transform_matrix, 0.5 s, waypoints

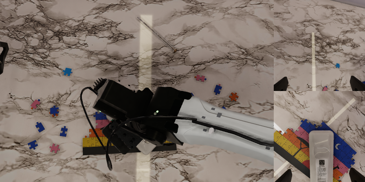R 193 1 72, 22 22 -95, 73 -68 1, 85. L 309 296 180, 67 -23 -70, -4 -96 27, 94. Camera -2 -4 859, 32 -1 -95, 2 -100 2
right matrix: 0.650 0.729 0.216 0.193 0.695 -0.684 0.220 0.001 0.308 0.007 -0.951 0.072; gripper: 0.085
left matrix: 0.737 -0.042 0.675 0.309 0.154 -0.961 -0.229 0.296 0.658 0.273 -0.702 0.180; gripper: 0.094

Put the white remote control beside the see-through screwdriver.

right matrix: 0.663 0.717 0.215 0.191 0.683 -0.697 0.220 -0.007 0.307 0.001 -0.952 0.032; gripper: 0.076
